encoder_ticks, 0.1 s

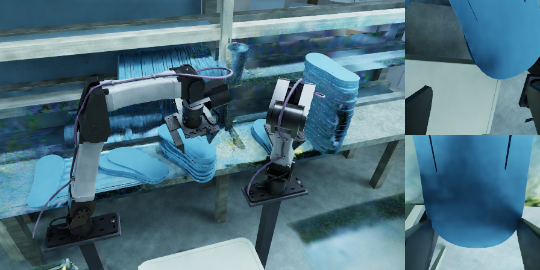R joints -39 66 32 -40 -14 -38, 159 -416 39, 36 1 -93, 2 -100 0, 76. L joints -80 109 107 -80 -24 -88, 105 -61 183, 42 -4 -91, 15 -98 11, 86. Camera -607 107 780, 77 -21 -61, -26 -97 0
1601,2798,2411,1596,1893,1613,76,1139,3293,3264,1133,1772,1045,86

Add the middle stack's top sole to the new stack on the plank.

1601,2792,2406,1600,1887,1612,50,1115,3360,3334,1086,1715,992,87
